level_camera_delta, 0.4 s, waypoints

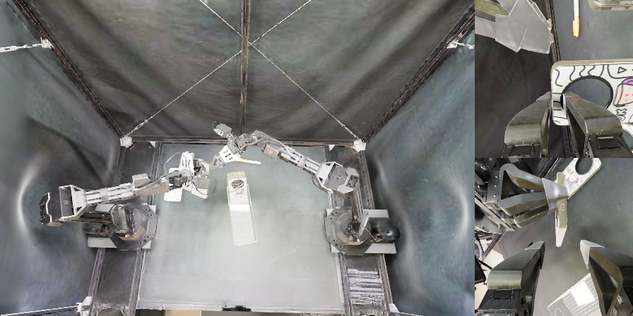R -85 1008 436, -69 70 -17, 47 61 63, 40. L -150 1028 449, 47 61 64, -9 75 -65, 11. Camera 1255, 0 91 42, 100 0 0

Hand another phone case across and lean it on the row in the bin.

R467542491500501501501 L500500500500500500489
